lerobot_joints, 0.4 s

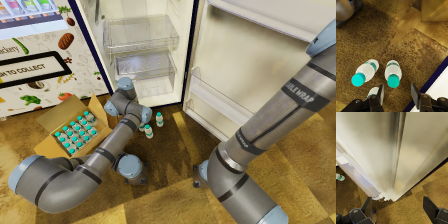R joints -140 -76 -45 -130 112 -45, 151 -451 723, 48 1 -88, -1 -100 -2, 88. L joints 69 -116 128 -102 -90 -163, 326 238 211, 0 0 -100, 61 79 0, 53. Camera -179 -5 1087, 52 4 -85, 5 -100 -1
{"right_j1.pos": -139.6, "right_j2.pos": -76.3, "right_j3.pos": -44.7, "right_j4.pos": -130.2, "right_j5.pos": 111.6, "right_j6.pos": -45.2, "right_grip.pos": 100, "left_j1.pos": 69.0, "left_j2.pos": -116.1, "left_j3.pos": 127.7, "left_j4.pos": -102.0, "left_j5.pos": -90.2, "left_j6.pos": -163.3, "left_grip.pos": 60}

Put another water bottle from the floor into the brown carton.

{"right_j1.pos": -139.6, "right_j2.pos": -76.3, "right_j3.pos": -44.7, "right_j4.pos": -130.2, "right_j5.pos": 111.6, "right_j6.pos": -45.2, "right_grip.pos": 100, "left_j1.pos": 67.5, "left_j2.pos": -115.3, "left_j3.pos": 129.7, "left_j4.pos": -104.7, "left_j5.pos": -90.2, "left_j6.pos": -164.9, "left_grip.pos": 60}
